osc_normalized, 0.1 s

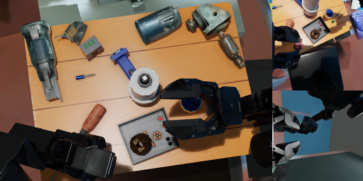R 306 -23 264, -15 90 42, 99 17 0, 43. L 204 118 100, -7 -36 -93, -98 19 0, 28. Camera 192 28 1016, 19 1 -98, 7 -100 0

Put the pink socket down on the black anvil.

[0.000, 0.000, 0.000, 0.000, 0.000, 0.000, -0.04, 0.019, -0.014, 0.051, -0.113, 0.017, 0.022, 0.64]
